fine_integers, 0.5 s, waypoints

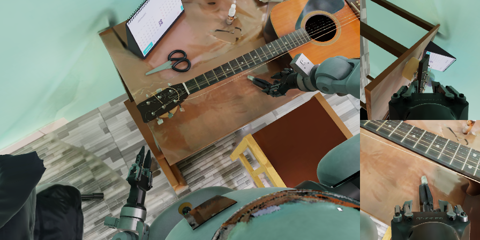R 331 -460 40, 44 15 -88, 39 -92 4, 59. L 331 30 94, 77 -61 -17, 43 30 85, 31. Camera 99 43 1111, 25 -15 -96, -51 -86 0
33143,-45960,3997,-29272,-6175,-7390,5946,33123,3026,9366,13283,11438,2780,3060

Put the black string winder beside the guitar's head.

34492,-45685,1577,-29302,-6165,-7421,5844,33116,3000,9337,13274,11443,2786,3089
